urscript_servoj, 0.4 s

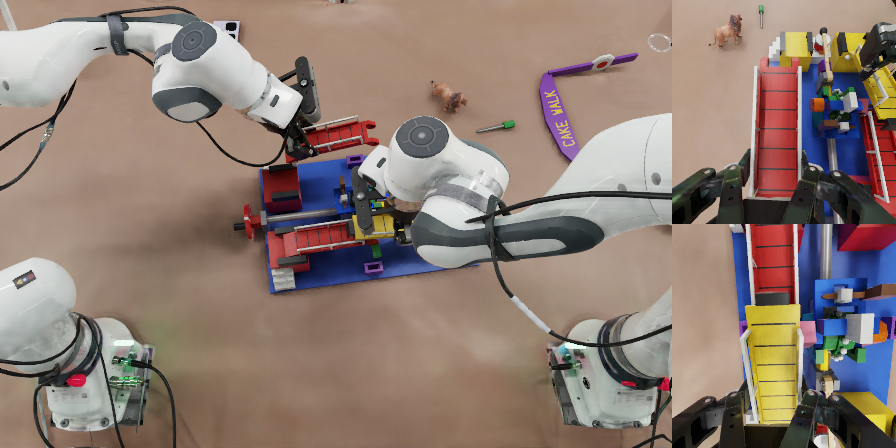R joints 68 3 -9 -139 -2 141 -35, 246 -103 131, 1 -2 -100, 99 14 1, 53. L joints 38 67 -88 -127 75 131 -7, 409 76 184, 6 -43 -90, -99 -15 1, 52. Camera -94 15 1027, 35 1 -94, 1 -100 -1
servoj([1.1874, 0.0468, -0.1495, -2.4180, -0.0396, 2.4669, -0.6180]) # right
rq_move(97) # right
servoj([0.6545, 1.1645, -1.5384, -2.2170, 1.3117, 2.2932, -0.1159]) # left
rq_move(99) # left

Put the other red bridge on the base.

servoj([1.1844, 0.0460, -0.1529, -2.4395, -0.0403, 2.4934, -0.6231]) # right
rq_move(218) # right
rq_move(220) # left
